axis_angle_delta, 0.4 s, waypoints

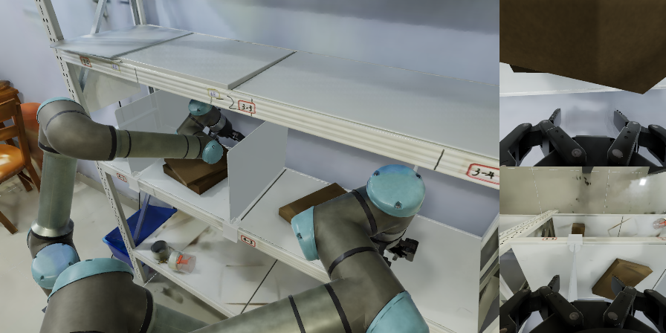R 372 -410 216, 46 1 -89, 1 100 1, 88. L 785 251 62, 64 -7 -77, 10 99 0, 88. Camera -161 -411 778, 68 43 -60, 53 -85 0

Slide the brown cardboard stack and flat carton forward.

left position: -0.1 -0.1 -2.6; rotation: 0.39 -0.10 -0.92 0.1
